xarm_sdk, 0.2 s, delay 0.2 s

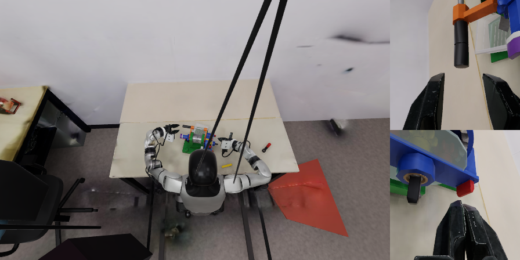R 325 -117 107, 54 71 -45, 74 -14 66, 0. L 367 151 172, 49 -80 -35, -49 8 -87, 33. Camera -179 24 1119, 49 2 -87, 1 -100 -1
right.set_servo_cartesian([325.4, -117.5, 107.0, 124.5, -36.6, 120.4])
right.set_gripper_position(0)
left.set_servo_cartesian([367.1, 151.1, 171.7, -112.1, -20.5, -140.5])
left.set_gripper_position(338)

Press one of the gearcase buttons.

right.set_servo_cartesian([329.8, -113.1, 106.9, 122.4, -33.2, 121.2])
left.set_servo_cartesian([367.1, 151.0, 171.7, -112.1, -20.5, -140.6])
left.set_gripper_position(330)
